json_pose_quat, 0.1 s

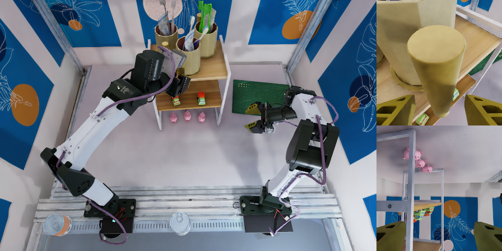R 312 -257 175, 15 83 -54, -98 19 1, 62. L 356 18 392, 69 -54 -47, -62 -79 0, 44. Camera -164 -7 960, 50 0 -87, -2 -100 -1
{"right": {"position": [0.312, -0.257, 0.175], "rotation": [0.366, -0.559, 0.678, 0.307], "gripper": 0.062}, "left": {"position": [0.356, 0.018, 0.392], "rotation": [0.168, 0.812, -0.279, 0.484], "gripper": 0.044}}

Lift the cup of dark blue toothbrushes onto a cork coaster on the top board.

{"right": {"position": [0.312, -0.256, 0.175], "rotation": [0.365, -0.558, 0.678, 0.308], "gripper": 0.061}, "left": {"position": [0.319, 0.047, 0.409], "rotation": [0.169, 0.812, -0.278, 0.485], "gripper": 0.045}}
